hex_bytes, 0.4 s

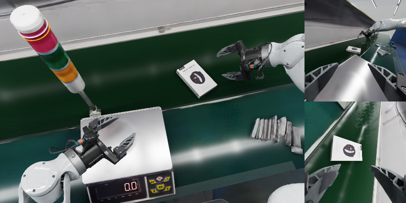R 285 672 471, -67 70 26, -40 -63 66, 79. L -90 609 190, 69 30 66, 72 -12 -69, 79. Camera 782, 0 91 42, 100 0 0

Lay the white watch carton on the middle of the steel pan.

800800800800800800000A1383CAC771996C72C000
